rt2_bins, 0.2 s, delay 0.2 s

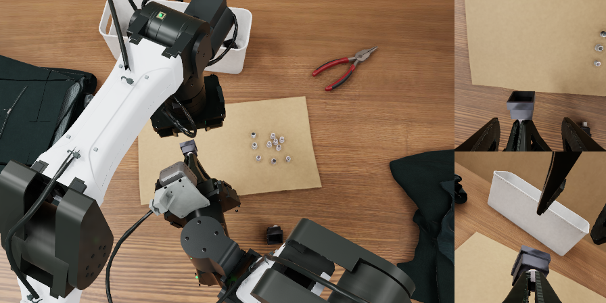R 351 69 123, 96 25 -11, 27 -86 44, 7. L 389 68 169, 5 0 -100, 21 -98 1, 45. Camera 6 -7 910, 42 2 -91, 1 -100 -2

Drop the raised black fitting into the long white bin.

0 128 128 128 128 129 128 255 128 128 128 128 128 128 131
